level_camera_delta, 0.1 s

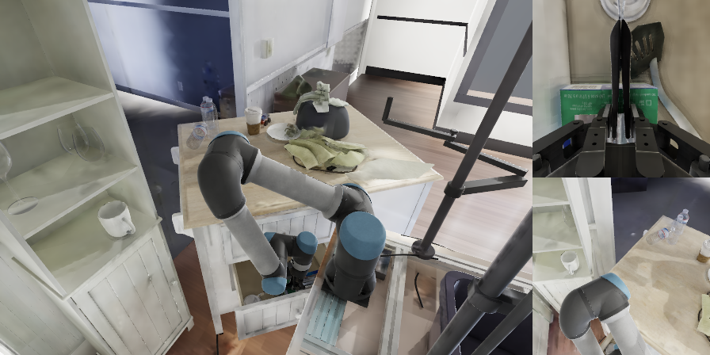R 114 1061 675, -11 99 6, -26 -8 96, 20. Camera 1344, 0 60 80, 100 0 0

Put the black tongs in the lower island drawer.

R500500500500500500486
